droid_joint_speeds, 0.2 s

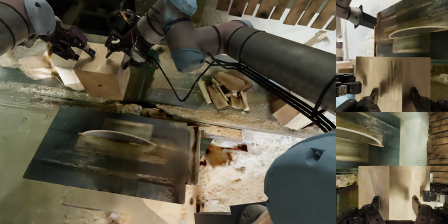R joints 105 -73 95 -135 -54 37, 562 106 281, 15 65 -75, 17 73 66, 63. L joints 80 -72 87 -102 -131 5, 585 209 276, -15 -64 -75, 16 73 -66, 62. Camera 89 4 746, 48 -10 -87, -10 -99 6

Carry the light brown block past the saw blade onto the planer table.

[-0.23, 0.28, -0.08, -0.02, 0.08, -0.28, 0.30, -0.13, 0.43, -0.26, -0.29, 0.00, -0.17, 0.30]
